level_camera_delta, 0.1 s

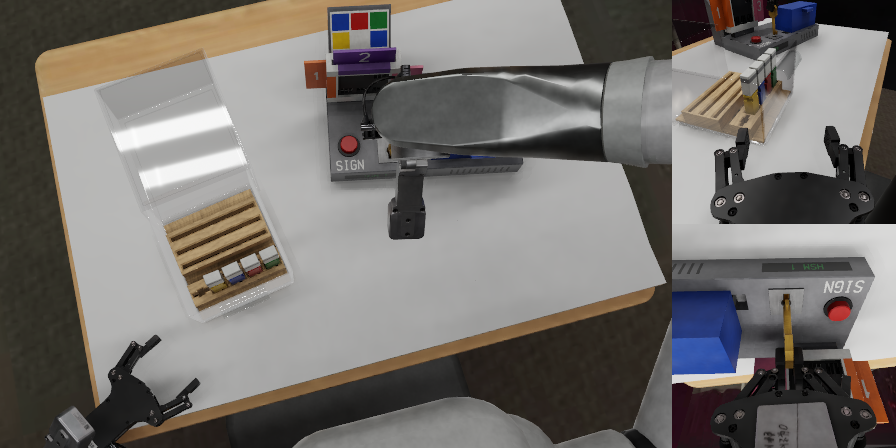R 77 946 368, -2 95 31, -100 0 -6, 7. L -210 984 64, 71 9 70, 70 1 -71, 68. Camera 1058, 0 97 25, 100 0 0

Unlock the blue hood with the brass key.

R500502501500500500493 L500500500500500500501
